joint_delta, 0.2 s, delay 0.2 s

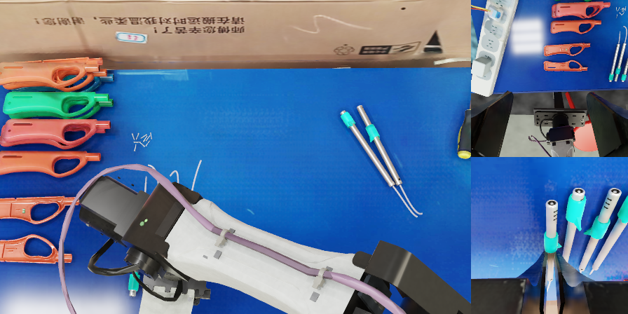R joints 62 127 96 -58 1 -115, 233 66 22, 2 2 -100, 4 100 2, 8. L joints 12 86 111 -88 5 10, 273 356 317, 46 1 -89, 1 -100 0, 87. Camera 52 -9 817, 36 2 -93, 5 -100 0

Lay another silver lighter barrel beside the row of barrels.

R511515494505501500492
